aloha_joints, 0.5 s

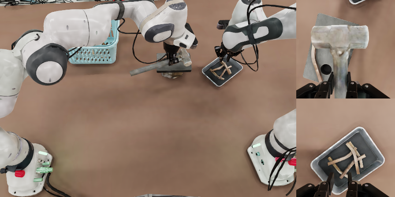R joints 13 0 4 -145 0 145 18, 433 -390 120, -1 -1 -100, 0 -100 1, 28. L joints -43 49 -25 -68 22 114 7, 409 -113 153, 3 -2 -100, -96 -26 -2, 26. Camera -245 9 1071, 45 -1 -89, -4 -100 -1
[-0.746, 0.856, -0.439, -1.192, 0.378, 1.992, 0.121, 0.29, 0.234, -0.001, 0.078, -2.525, 0.006, 2.525, 0.316, 0.32]

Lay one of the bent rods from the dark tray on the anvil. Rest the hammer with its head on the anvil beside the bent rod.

[-0.764, 0.959, -0.433, -1.073, 0.386, 1.964, 0.165, 0.00, 0.193, -0.044, 0.026, -2.597, 0.024, 2.571, 0.033, 0.31]
